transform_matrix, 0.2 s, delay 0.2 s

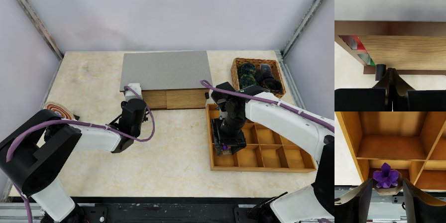R 210 -191 66, -5 1 -100, 2 -100 -1, 43. L 403 129 42, 92 4 -39, 5 -100 1, 0. Camera -5 -5 709, 50 2 -87, 0 -100 -2
right matrix: 0.998 0.024 -0.051 0.210 0.025 -1.000 0.005 -0.191 -0.051 -0.006 -0.999 0.066; gripper: 0.043
left matrix: 0.392 0.051 0.919 0.403 0.031 -0.999 0.042 0.129 0.919 0.012 -0.393 0.042; gripper: 0.000

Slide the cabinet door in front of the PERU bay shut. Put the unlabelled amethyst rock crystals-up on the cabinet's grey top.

right matrix: 0.981 0.055 0.186 0.238 0.049 -0.998 0.038 -0.180 0.187 -0.028 -0.982 0.116; gripper: 0.032
left matrix: 0.384 0.035 0.923 0.399 0.015 -0.999 0.032 0.159 0.923 0.002 -0.385 0.048
